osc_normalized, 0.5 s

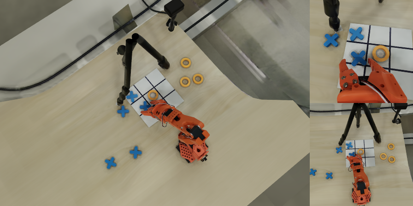R 212 35 34, 63 9 -77, 13 -99 -1, 45. Camera -36 199 1166, 21 -16 -96, -62 -78 0

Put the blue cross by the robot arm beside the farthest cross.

[0.078, 0.017, -0.097, 0.001, -0.001, 0.000, 0.18]
